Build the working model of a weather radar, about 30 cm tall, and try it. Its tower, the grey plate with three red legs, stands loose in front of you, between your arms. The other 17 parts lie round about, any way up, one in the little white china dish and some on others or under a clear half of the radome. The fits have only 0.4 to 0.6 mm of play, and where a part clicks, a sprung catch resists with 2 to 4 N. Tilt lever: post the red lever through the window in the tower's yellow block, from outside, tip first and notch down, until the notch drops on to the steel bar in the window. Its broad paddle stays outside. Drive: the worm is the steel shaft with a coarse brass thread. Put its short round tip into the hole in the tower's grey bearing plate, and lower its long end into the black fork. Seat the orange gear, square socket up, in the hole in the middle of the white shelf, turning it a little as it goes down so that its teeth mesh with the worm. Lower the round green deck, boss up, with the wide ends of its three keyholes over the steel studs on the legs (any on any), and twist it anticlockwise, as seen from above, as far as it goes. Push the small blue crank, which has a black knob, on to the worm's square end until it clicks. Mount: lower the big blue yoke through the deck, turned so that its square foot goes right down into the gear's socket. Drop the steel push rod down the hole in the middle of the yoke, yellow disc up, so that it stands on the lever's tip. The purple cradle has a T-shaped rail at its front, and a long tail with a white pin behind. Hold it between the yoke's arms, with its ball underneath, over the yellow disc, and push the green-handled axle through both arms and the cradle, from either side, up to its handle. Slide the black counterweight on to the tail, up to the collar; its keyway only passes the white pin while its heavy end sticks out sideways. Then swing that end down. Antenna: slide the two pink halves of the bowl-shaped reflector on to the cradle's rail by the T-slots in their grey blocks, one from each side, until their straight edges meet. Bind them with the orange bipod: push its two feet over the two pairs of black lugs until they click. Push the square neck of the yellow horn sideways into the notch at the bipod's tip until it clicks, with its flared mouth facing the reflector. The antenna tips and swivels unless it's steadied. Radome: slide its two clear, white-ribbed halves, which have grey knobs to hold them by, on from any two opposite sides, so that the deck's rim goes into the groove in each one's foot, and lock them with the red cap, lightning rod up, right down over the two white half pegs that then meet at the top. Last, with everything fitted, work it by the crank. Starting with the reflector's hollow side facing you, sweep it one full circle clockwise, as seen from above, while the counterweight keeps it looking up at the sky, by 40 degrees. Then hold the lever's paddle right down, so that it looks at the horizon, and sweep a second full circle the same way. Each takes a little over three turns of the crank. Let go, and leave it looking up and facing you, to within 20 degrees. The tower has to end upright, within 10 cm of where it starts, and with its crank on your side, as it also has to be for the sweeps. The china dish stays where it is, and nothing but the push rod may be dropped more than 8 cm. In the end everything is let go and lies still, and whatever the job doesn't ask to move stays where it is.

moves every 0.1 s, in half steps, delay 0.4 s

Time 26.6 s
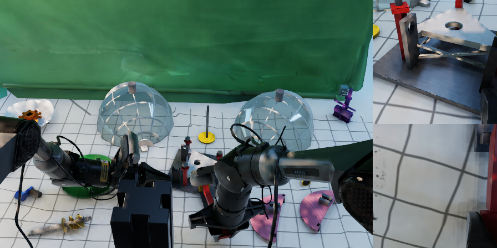C540 R522674372495599515597502524024 L495676410593532516517500402000

L496526498498500508500
L496526498498500508500
L496526498498500508500
L496526498498500508500
L496526498498500508500
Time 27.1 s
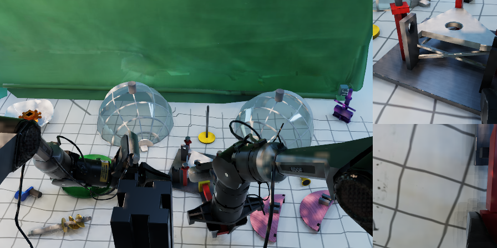C540 R521674374494599515597502524024 L495676410593532516517500402000

L496526498498500508500
L496526498499500510500
L496526498499500510500
L494526498498498508500
L496526498498498508500
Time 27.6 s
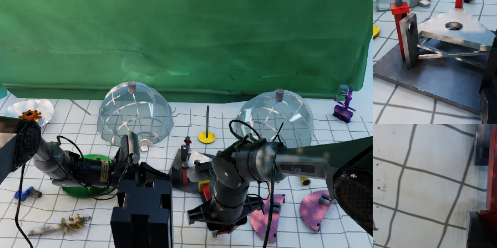C540 R521674374495599515597502524024 L495676410593532516517500402000

R500502504 L496526498499500510500
R499500512 L496526498499500510500
R495500520 L496526498498498508500
R493502524 L494526498498498508500
R493502526 L494526498499500510500
R494500528502500500490 L496526498496498508500
R494500528502500500504 L496526498496498508500
R494500530 L496526498496498508500
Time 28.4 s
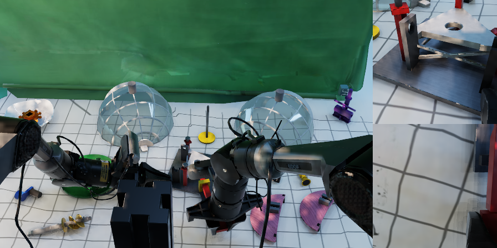C540 R521674376495599514597501524024 L495676410593532516517500401000

R494498530502500500490 L496526498496498508500
R494498530 L496526498496498508500
R494498528500500500504 L496526498496498508500
R493498526 L494526498496498508500
R495498522 L494526498496498508500
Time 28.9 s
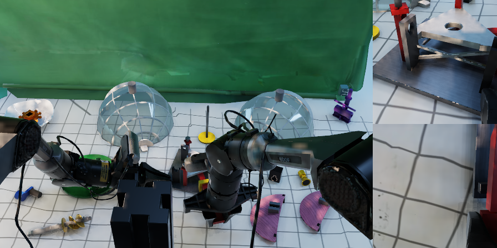C540 R519674382496599514597501524024 L495676410593532516517501401000

R495498520 L496526498496498508500
R495498520 L496526498496498508500
R497498516 L494526498496498508500
R497496512 L496526498496498508500
R497494510 L496526498496498508500
